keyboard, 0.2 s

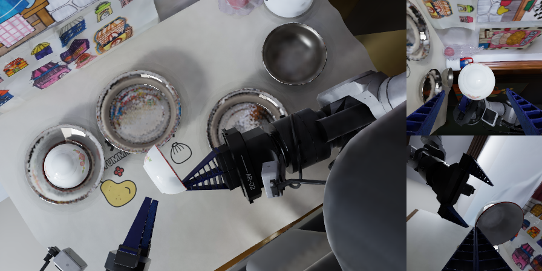R -28 839 51, -91 -8 -42, -33 -50 80, 3. L -82 819 21, 26 0 97, -1 -100 1, 103. Camera 1016, 0 99 15, 100 0 0

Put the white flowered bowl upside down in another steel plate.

R> s1 x3 L> d1 r1 w1
